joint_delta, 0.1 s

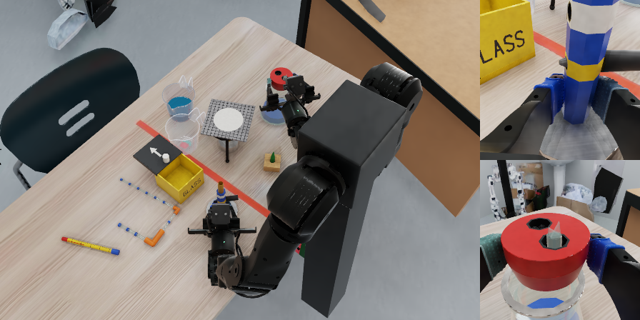R joints 1 5 -5 67 26 -31 32, 337 -299 144, 81 -58 -2, -58 -81 0, 62. L joints -12 -23 49 34 -9 -19 -56, 256 57 35, 63 -75 -20, -77 -64 0, 22. Camera -186 544 1206, 35 -44 -83, -78 -63 1

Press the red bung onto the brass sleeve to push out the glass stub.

R507496501484501500509460 L505501504493502499512478
